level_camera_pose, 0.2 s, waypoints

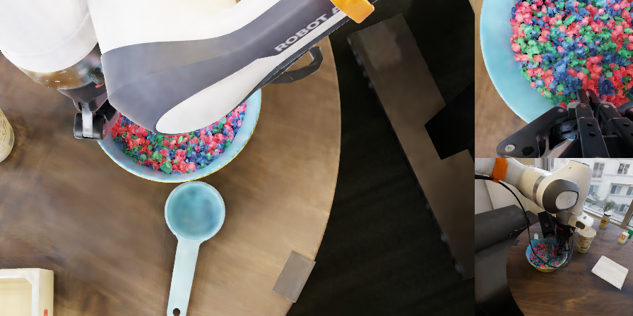R -122 769 213, 9 100 0, -12 1 -99, 5. Camera 816, 0 98 19, 100 0 0
R470692303509600500488501401005

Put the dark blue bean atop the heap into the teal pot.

R470686304508600499489500401000
